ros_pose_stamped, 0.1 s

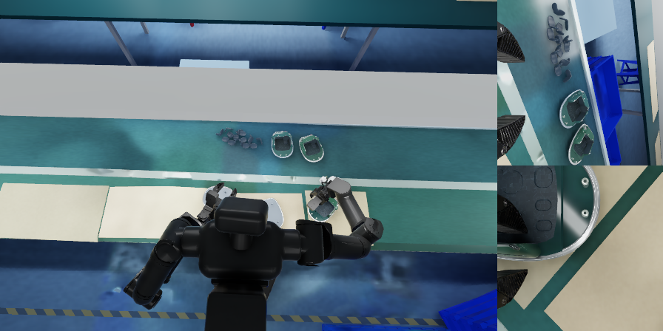R 292 -428 52, 0 2 -100, 70 71 1, 41. L 281 85 307, 77 -40 -50, -43 -90 6, 61. Camera -33 -22 1506, 34 1 -94, 3 -100 0
right_pose: {position: {x: 0.2919, y: -0.4284, z: 0.0521}, orientation: {x: -0.381, y: -0.925, z: -0.008, w: 0.004}}
right_gripper: {position: 0.0409}
left_pose: {position: {x: 0.2815, y: 0.0851, z: 0.3066}, orientation: {x: 0.847, y: -0.176, z: 0.482, w: 0.135}}
left_gripper: {position: 0.0612}

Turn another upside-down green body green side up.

right_pose: {position: {x: 0.2886, y: -0.4278, z: 0.0735}, orientation: {x: -0.377, y: -0.926, z: -0.016, w: 0.001}}
right_gripper: {position: 0.0737}
left_pose: {position: {x: 0.2815, y: 0.0850, z: 0.3065}, orientation: {x: 0.847, y: -0.177, z: 0.483, w: 0.135}}
left_gripper: {position: 0.0616}
